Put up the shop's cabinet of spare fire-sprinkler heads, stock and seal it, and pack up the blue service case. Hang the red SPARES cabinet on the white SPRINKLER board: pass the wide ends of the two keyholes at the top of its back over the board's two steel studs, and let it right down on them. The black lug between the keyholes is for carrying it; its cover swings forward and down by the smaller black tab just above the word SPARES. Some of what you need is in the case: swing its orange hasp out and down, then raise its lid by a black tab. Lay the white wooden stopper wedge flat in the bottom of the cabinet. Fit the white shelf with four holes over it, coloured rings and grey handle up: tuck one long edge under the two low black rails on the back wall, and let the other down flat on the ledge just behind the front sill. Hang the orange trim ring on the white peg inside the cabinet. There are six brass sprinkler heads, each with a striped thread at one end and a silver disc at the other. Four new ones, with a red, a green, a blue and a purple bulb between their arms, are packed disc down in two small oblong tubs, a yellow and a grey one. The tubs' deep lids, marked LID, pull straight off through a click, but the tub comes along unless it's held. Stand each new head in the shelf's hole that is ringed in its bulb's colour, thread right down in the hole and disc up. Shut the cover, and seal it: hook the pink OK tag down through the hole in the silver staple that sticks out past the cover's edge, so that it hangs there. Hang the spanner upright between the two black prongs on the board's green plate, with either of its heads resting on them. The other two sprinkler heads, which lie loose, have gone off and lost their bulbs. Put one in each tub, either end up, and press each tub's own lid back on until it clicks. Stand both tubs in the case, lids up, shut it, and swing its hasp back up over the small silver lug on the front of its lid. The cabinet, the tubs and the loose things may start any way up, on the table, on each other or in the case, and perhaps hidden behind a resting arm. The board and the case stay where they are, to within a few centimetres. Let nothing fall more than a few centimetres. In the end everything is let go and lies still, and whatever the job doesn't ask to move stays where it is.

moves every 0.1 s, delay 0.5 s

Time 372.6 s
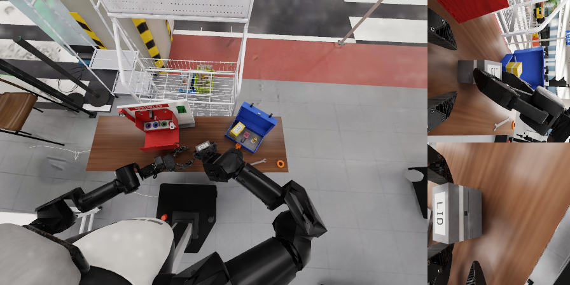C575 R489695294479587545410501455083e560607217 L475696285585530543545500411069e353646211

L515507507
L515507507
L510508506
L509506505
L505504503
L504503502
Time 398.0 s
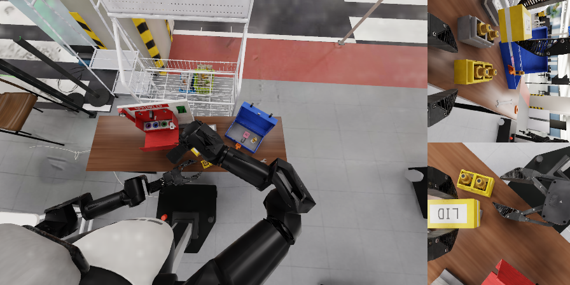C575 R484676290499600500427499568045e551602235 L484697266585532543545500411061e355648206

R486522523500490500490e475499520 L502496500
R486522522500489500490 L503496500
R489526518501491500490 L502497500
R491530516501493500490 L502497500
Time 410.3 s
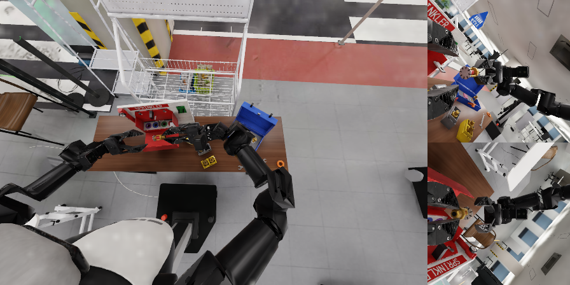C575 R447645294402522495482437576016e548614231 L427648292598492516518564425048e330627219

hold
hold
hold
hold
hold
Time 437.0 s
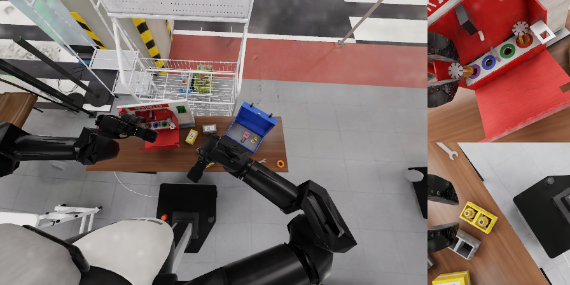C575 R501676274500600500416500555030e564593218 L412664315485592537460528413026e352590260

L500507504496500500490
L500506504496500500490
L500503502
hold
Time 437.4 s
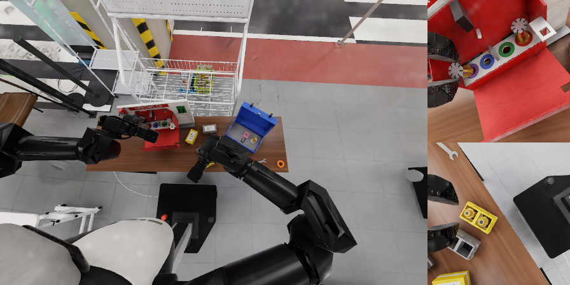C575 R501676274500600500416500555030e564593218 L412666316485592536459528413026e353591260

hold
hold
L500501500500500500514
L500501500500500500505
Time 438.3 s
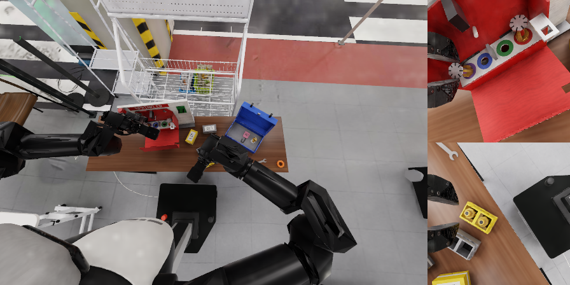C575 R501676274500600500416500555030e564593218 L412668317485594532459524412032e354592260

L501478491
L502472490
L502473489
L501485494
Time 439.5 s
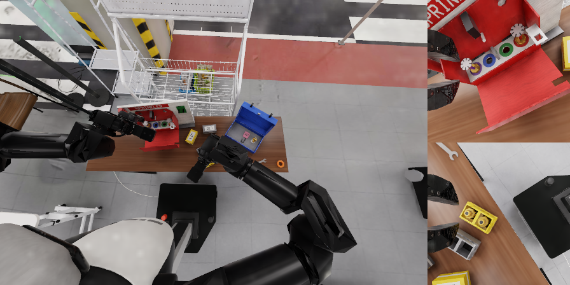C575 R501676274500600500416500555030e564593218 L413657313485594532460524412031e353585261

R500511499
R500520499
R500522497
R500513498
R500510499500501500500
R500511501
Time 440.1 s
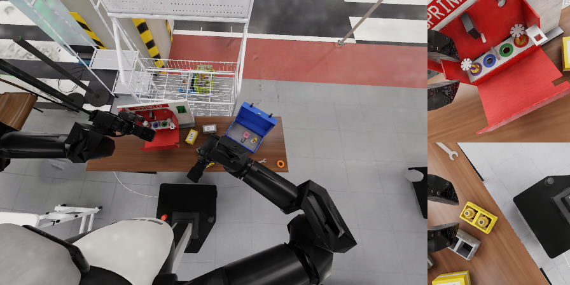C575 R502677274500600500416500554030e564594218 L413657313485594532459524412031e353584261

R500511500
R500509500
R500507500
R500507500
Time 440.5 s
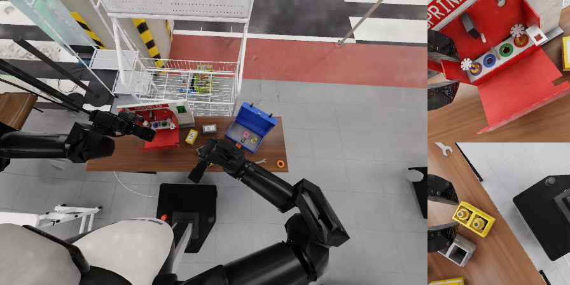C575 R502684273501600500416500555030e563596218 L413657313485594532459524412031e353584261

R500507500
R500508500
R500505500
R500502500500500501470
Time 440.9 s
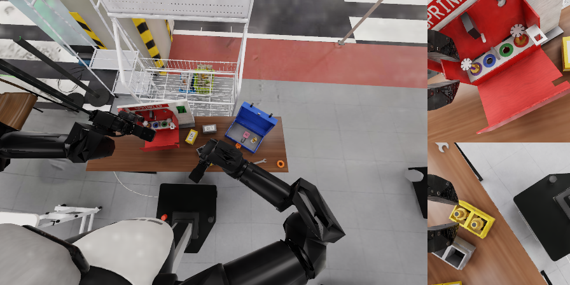C575 R502687273501600500417501555030e563597219 L413657313485594532459524412031e353584261

R499500501500500501470
R501500501500501500479
R501500501500501500485
R501500500500500500485
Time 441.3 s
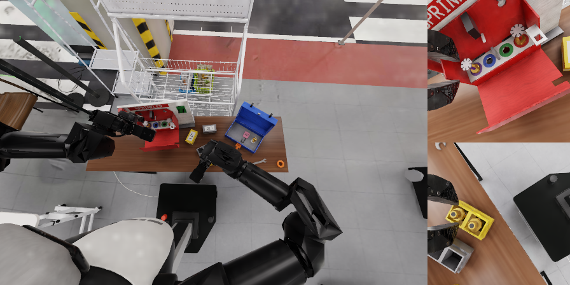C575 R502690273501600500417501555030e562598219 L413657313485594532459524412031e353584261

R500500500500500500485
hold
hold
hold
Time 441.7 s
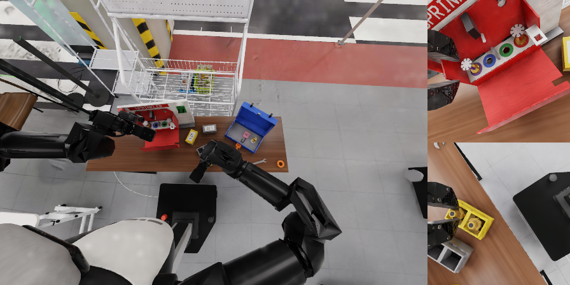C575 R501690273500600500417500555016e563598219 L413657313485594532459524412031e352585261

hold
R500487500 L498499496498501493516
R500475500 L498498491496501485516
R500468504 L495497490496501482512
R500468504 L498497489496502482505
R494469504500501503490 L497497490495502483500
R488470504499502507490 L497496491495502483500
R481477506498505511490 L496495491496501482500
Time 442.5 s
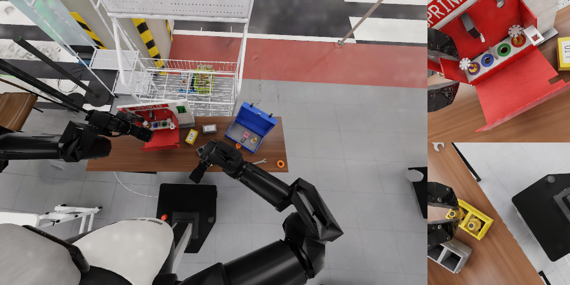C575 R502686272500600499417501555016e563596218 L413657311495595530461525411042e346587257

R475483508497506515490 L495496491496501482500
R472488508496507516490 L494497491496501483500
R472490508496507516490 L493497493496501484500
R471491506496507516490 L493497493496501484500
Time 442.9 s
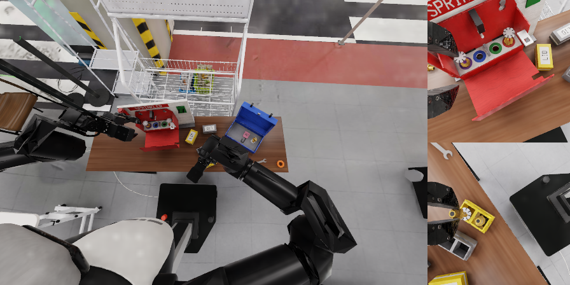C575 R499674273495600497418498557016e564593218 L412655306521595522464529411046e332593245

R472491506496507516490 L492497493496501483500
R471491505495506516490 L491498492495501483500
R472492505495506516490 L491499493495500484500
R471492506496507517490 L492499493495500484500
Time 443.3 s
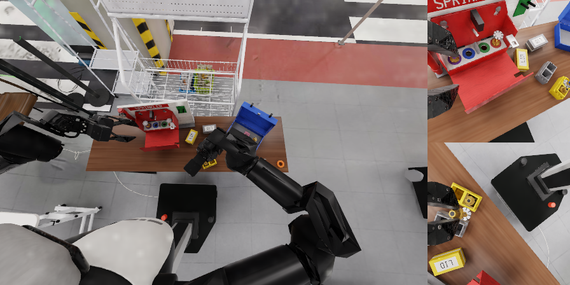C575 R489669275475596493425485565016e564592218 L412654302543589516469532410046e322595234

R472492505496507517490 L492500492495501484500
R472491504495506516490 L491500493495501484500
R471491505495506516490 L491500493495501484500
R471491505496506516490 L491501492495501484500
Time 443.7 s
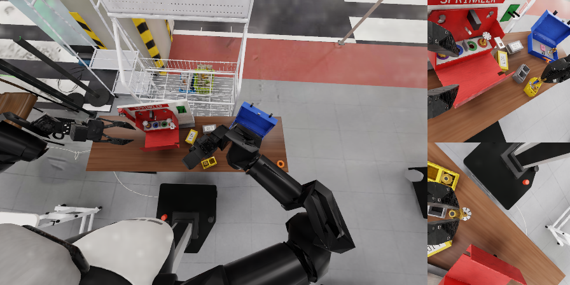C575 R477665277451587490438473573016e564594219 L411651298565575509474533409046e317595224

R471492504495507516490 L491502491495501484500
R471491504495507517490 L493502490495501484500
R471491504495506517490 L493502490495502484500
R472491505495506516490 L493502490495502484500
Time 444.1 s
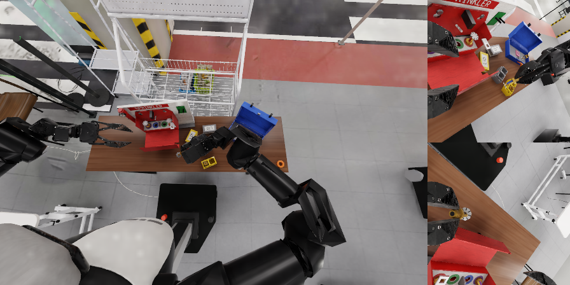C575 R463661279428569491455464582016e562598219 L410649294584554502481533408046e315598219

R471491505495507517490 L493502491495501484500
R471491504495507517490 L495504495496501491500
R471492503495506516490 L497506498
R473492503496506515490 L498501500
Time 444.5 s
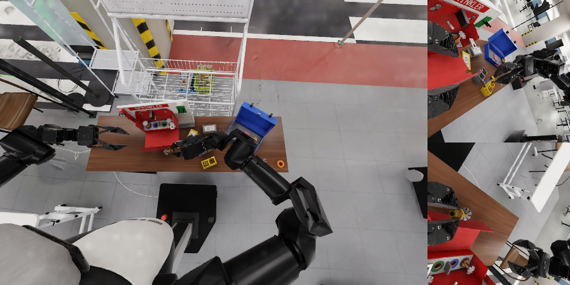C575 R453657281415552494471462588016e560603220 L408647290594533497486532406046e316602218

R478493503496505513490e487523498
R482494502496504511490e488520497
R490495502498502507490
R492496501499501505490
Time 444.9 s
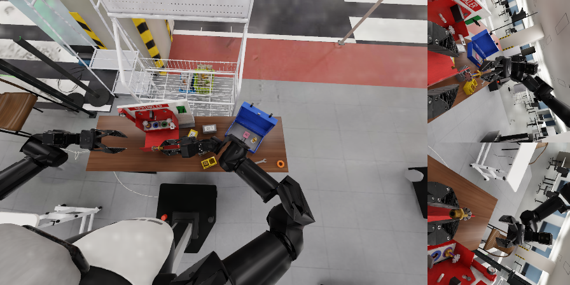C575 R439653283404527502492464593016e555612221 L407647287598516493489528405046e319608219

R491495503499502505490
R490495501499502505490
R492495501499502505490
R492495502499502505490
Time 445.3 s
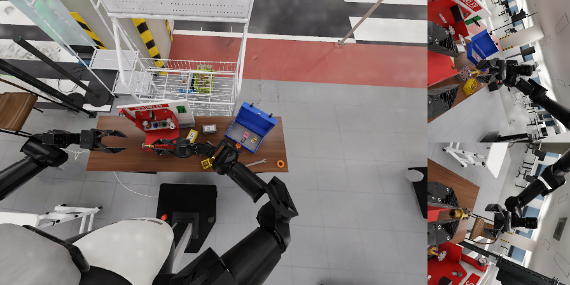C575 R432651284401512506502468595016e551619221 L407647287599516493489528405046e319608219

R492496502499502505490
R492495502499502505490
R495496501499501503490
R498497500
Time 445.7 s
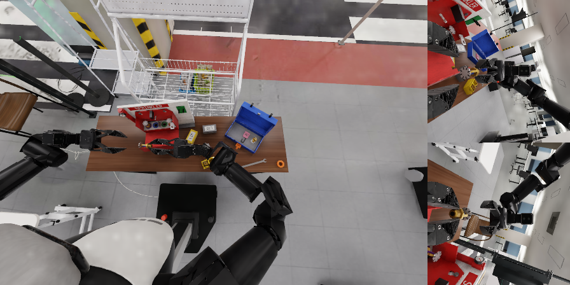C575 R429650285401506509507470595016e549622221 L406647287598516493489528405046e319608219

R499497501
R499497501
R499497501
R499497501
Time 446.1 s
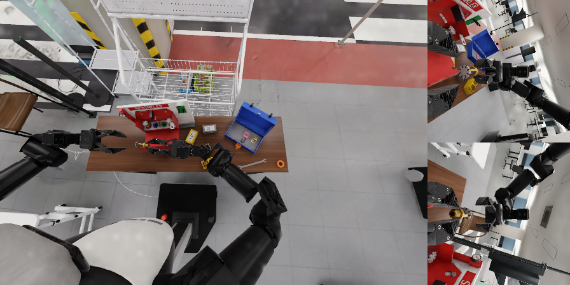C575 R427649285401501511510472596016e547624221 L406647287598516493489528405046e319608219

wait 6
L509503500
L517505500
L520504499
L516503499
L513502499500500499500
L509501499
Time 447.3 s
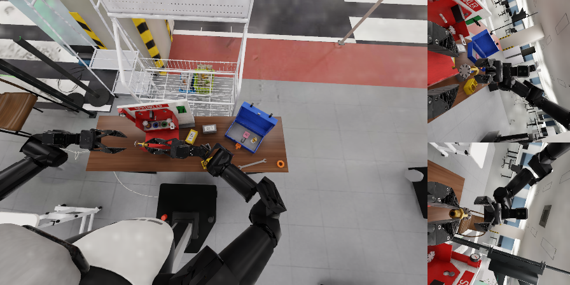C575 R426649286401501511510473596016e547624221 L407648287598517494489528405046e319609219

L508501499
L509501499
L510500498
L510500498
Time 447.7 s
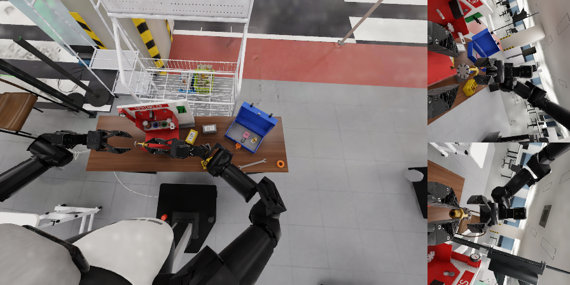C575 R426649286401501511510473596016e547624221 L412649287598516494489528405046e320610220

L510500498
L507500499500501499460
L504499500500500499460
L502499500500500500464
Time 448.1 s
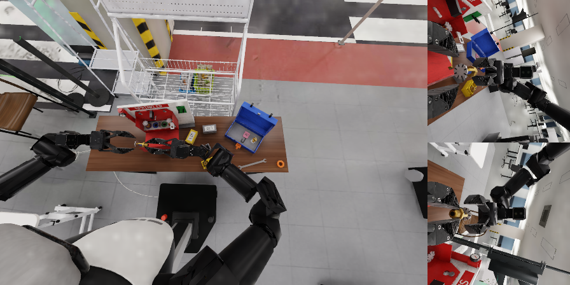C575 R426649286401501511510473596016e547624221 L415650287599516494490528405046e321611221

L501499500500500500473
L501500500500500500473
L501500500500500500473
hold
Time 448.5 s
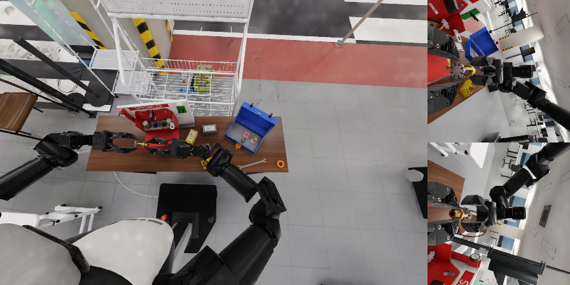C575 R426649286401501511510472596016e547624221 L417650287599515494489528405028e321611221

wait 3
R500501499500500500516
R500500499500500500516
R500501499500500500513
R501502500500500500506
R501502500
hold
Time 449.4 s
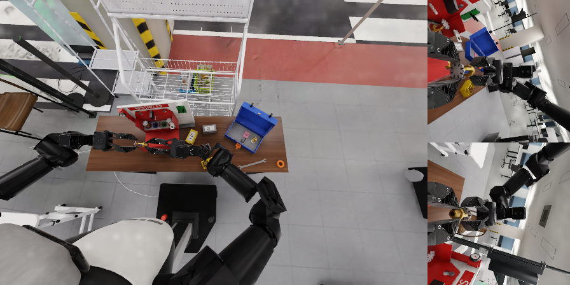C575 R426648286401501511511472596016e547624221 L417650287599516494490528405029e321611221

hold
hold
R513500498
R526500497
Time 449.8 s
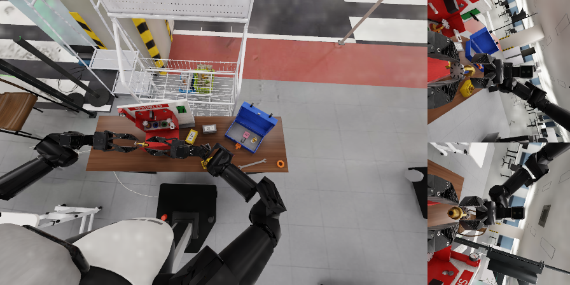C575 R426648286401500511511472595030e547624221 L418650287599516494490528405029e321611221

R535504497501499496500
R536507496502497493500
R529504498502497494500
R524506499503495490500 L501501504505504504490
R524509497504492485500 L502503507510509509490
R526509498505491483500 L503501512512510510490
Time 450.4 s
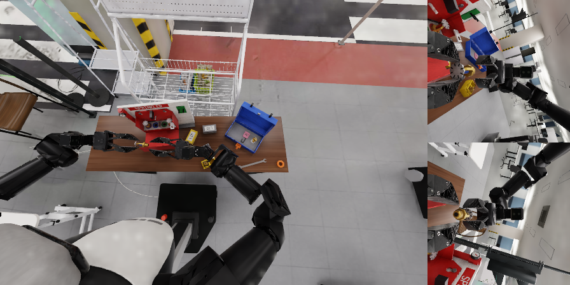C575 R435649284400502510509472596030e550621219 L418650287599516494490528405029e321611222

R525510497505491483500 L502502513512509510490
R525511497505491484500 L502502512513509510490
R526510497505491484500 L501501512513509510490
R526511497505491484500 L502501512512509510490
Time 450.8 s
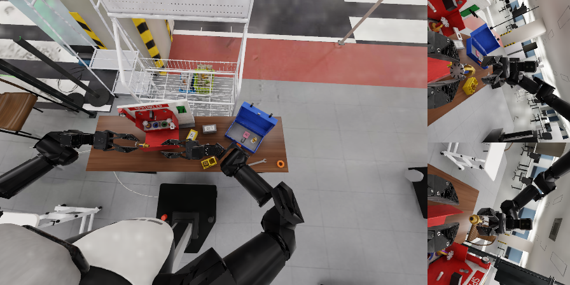C575 R446653282402517501495468595030e555615217 L418651287597523488480534408029e323611224

R525510497505491484500 L502502512512509510490
R525510497504491483500 L502501512512510510490
R525509497505491483500 L502501512512510510490
R525509497505491484500 L502501512513509510490
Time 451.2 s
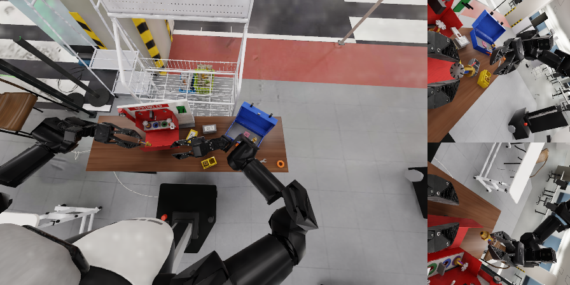C575 R456658279410541489473465590030e558608219 L419653291589541480461545420029e327611232

R525510496504491484500 L502502511512509510490
R525511496505491484500 L502502510512510510490
R525510496505491484500 L503503510512510510490
R525510496504491484500 L502503511512509510490
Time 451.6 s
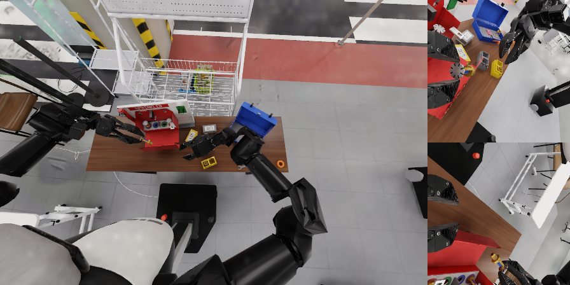C575 R467663277425563481453469582030e560603221 L420654295578558476443551436029e332609239

R525510496504491484500 L502503511512509510490
R524510496505491484500 L502502510512510510490
R523510495505491485500 L503502510512510510490
R523510495504491485500 L503502510512510510490
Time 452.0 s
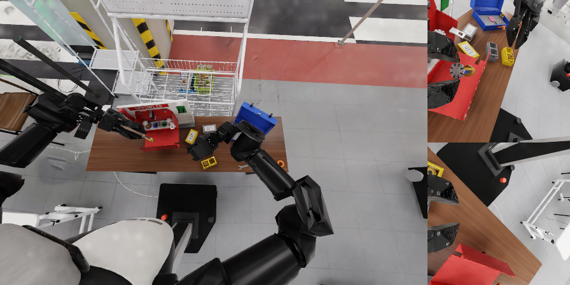C575 R478669275446581476435477572030e560600222 L420656299564573478426551455029e338606246

R525510495504491484500 L502502510512510510490
R513505497502494491500 L503502509512510510490
L503502509512510511490
L504502509512510511490
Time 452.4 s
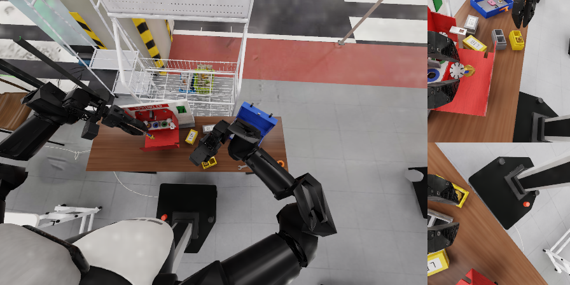C575 R489674273470593477422490561030e560598223 L421658304549586484414545476029e343603251

L504502509512511510490
L503503508512511510490
L503503508512510510490
L504502508511510510490
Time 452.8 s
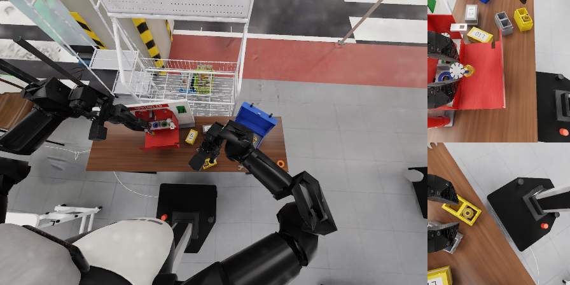C575 R495676272485596478416500555030e560598224 L421659308535593493406535494029e347600255

L504502508511510510490
L503502508511510510490
L503502506510509508490
L503502505507507506490
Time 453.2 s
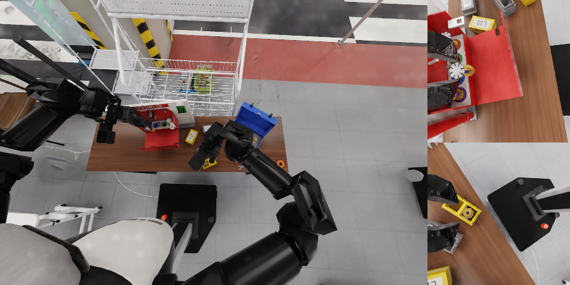C575 R495676272485596478416500554030e560598224 L422660312519598507403518513029e351598258

L503502504507506506490
L503502506508507507490
Re501494502 L503502505508507507490
Re501494502 L502501502504504504490
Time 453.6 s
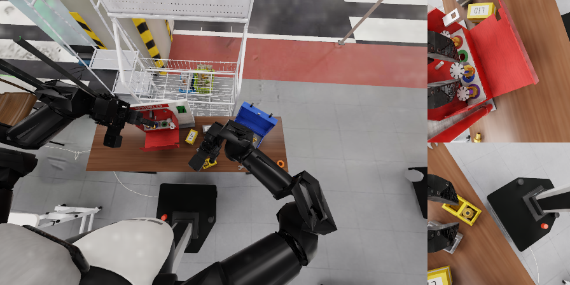C575 R495676272485596478416500554030e560598224 L423661316506597523405499530029e355597260

hold
hold
hold
hold
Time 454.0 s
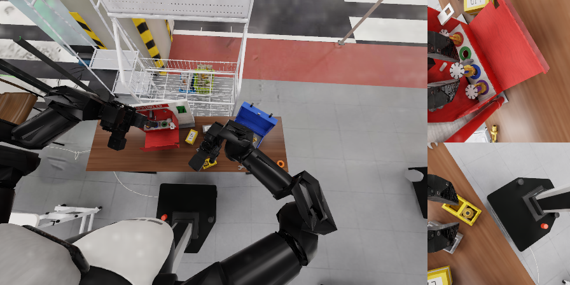C575 R495676272485596477416500554030e560597224 L424662319499594534409486538029e357597261

hold
hold
hold
hold
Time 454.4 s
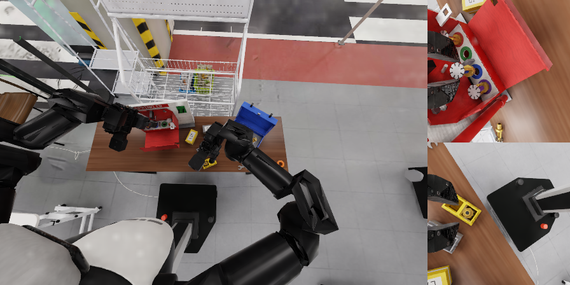C575 R495676272485596478416500554030e560596225 L424662319499594534409485539029e358597261

L499504501
L498508502499499500490
L499509501
L500508500
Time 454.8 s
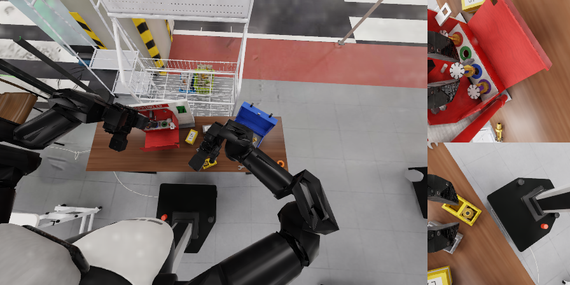C575 R495676272485596478416500554030e560596225 L424662319499594534409484539029e358597261

L500507500
L499507500
L499508500
L500509500
L499508500
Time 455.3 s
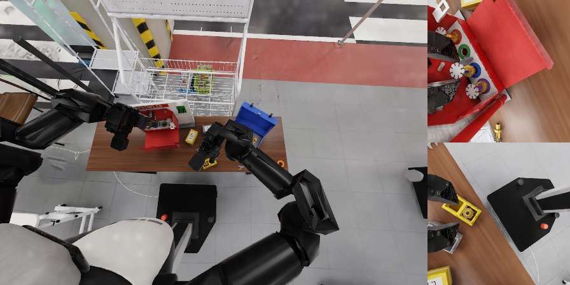C575 R495676272485596478416500554030e560596225 L424664320498594534409485538029e358597261

L499504500
hold
hold
hold
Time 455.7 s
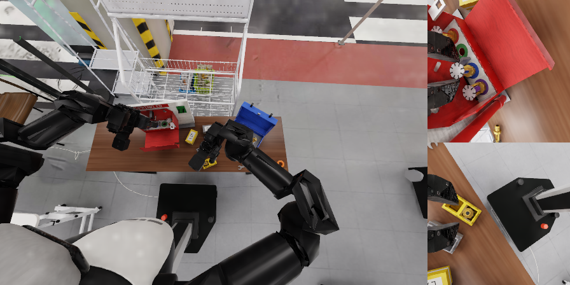C575 R495676272485596478416500554030e560596225 L423666320498594533409485538029e359598261

hold
L500501499500500500514
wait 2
L500500500500500500496
L500500500500500500492
L500500500500500500493
